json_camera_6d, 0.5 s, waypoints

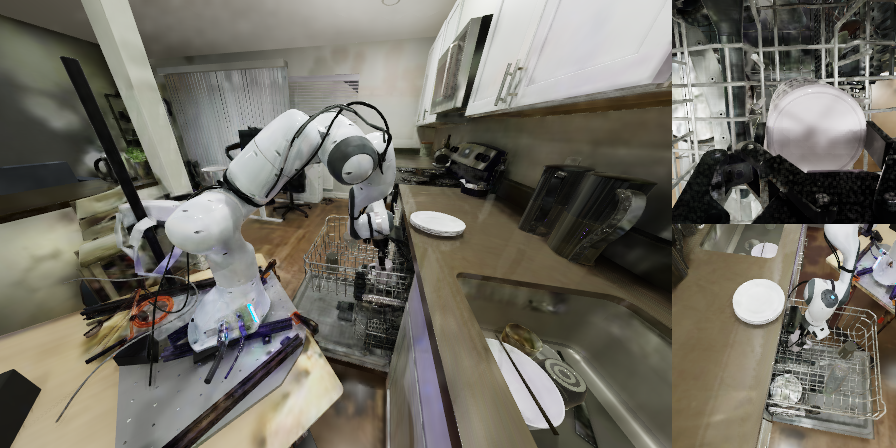R 238 201 931, 24 89 39, -24 44 -87, 83. Camera 362, 1 -89 -45
{"arm": {"position": [0.238, 0.201, 0.931], "rotation": [0.942, -0.115, -0.315, -0.237, 0.439, -0.867], "gripper": 0.083}}

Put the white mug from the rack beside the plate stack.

{"arm": {"position": [0.206, 0.074, 0.873], "rotation": [0.943, -0.121, -0.311, -0.230, 0.440, -0.868], "gripper": 0.043}}
